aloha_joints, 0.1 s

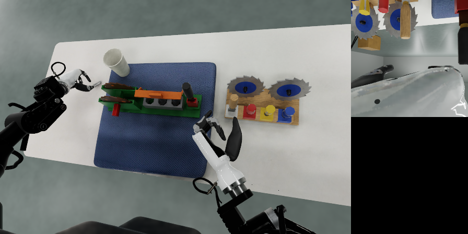R joints 14 -39 31 132 127 31 8, 360 -133 242, 88 -18 -44, 20 98 -1, 54, tips -36 109 225, -28 177 203, -40 120 159, -60 125 150, -80 130 142. L joints -52 37 -7 -49 69 -2 25, 509 424 27, 25 -35 -90, 82 57 0, 26, tips 36 124 223, 32 167 208, 41 123 159, 61 128 151, 82 135 145. Camera 228 -136 745, 22 23 -95, 14 -97 -20
[-0.905, 0.645, -0.129, -0.851, 1.209, -0.041, 0.442, 0.28, 0.036, 0.124, 0.223, 0.032, 0.167, 0.208, 0.041, 0.123, 0.159, 0.061, 0.128, 0.151, 0.082, 0.135, 0.145, 0.245, -0.676, 0.536, 2.299, 2.212, 0.546, 0.142, 0.56, -0.036, 0.109, 0.225, -0.028, 0.177, 0.203, -0.040, 0.120, 0.159, -0.060, 0.125, 0.150, -0.080, 0.130, 0.142]

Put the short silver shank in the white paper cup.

[-0.906, 0.614, -0.123, -0.815, 1.216, -0.045, 0.443, 0.33, 0.036, 0.124, 0.223, 0.032, 0.166, 0.208, 0.041, 0.123, 0.159, 0.061, 0.128, 0.151, 0.082, 0.135, 0.145, 0.245, -0.676, 0.536, 2.299, 2.212, 0.546, 0.142, 0.62, -0.036, 0.109, 0.224, -0.028, 0.177, 0.203, -0.040, 0.120, 0.159, -0.060, 0.125, 0.150, -0.080, 0.130, 0.142]
